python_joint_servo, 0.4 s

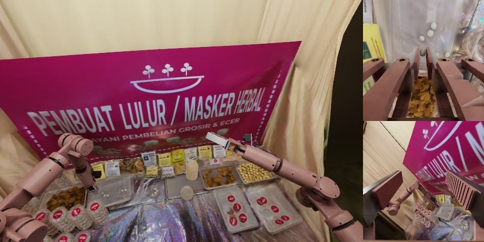R joints -98 79 88 -113 107 40 -40, 450 -87 454, 46 88 13, 71 -28 -65, 68. L joints -110 -93 96 -77 -7 95 47, 479 409 61, -1 0 -100, -93 -38 1, 10. Torso joints 216. Base. Camera 57 1 833, 77 0 -63, 1 -100 0
right.servo_j([-1.707, 1.383, 1.528, -1.977, 1.871, 0.694, -0.705])
right.gripper.move(0.068)
left.servo_j([-1.927, -1.632, 1.667, -1.343, -0.130, 1.661, 0.818])
left.gripper.move(0.010)
torso.move(0.216)
base.move(0.000, 0.000, 0.000)

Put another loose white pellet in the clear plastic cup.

right.gripper.move(0.069)
left.servo_j([-2.041, -1.717, 1.719, -1.425, -0.093, 1.857, 0.713])
left.gripper.move(0.006)
base.move(0.000, 0.000, 0.001)
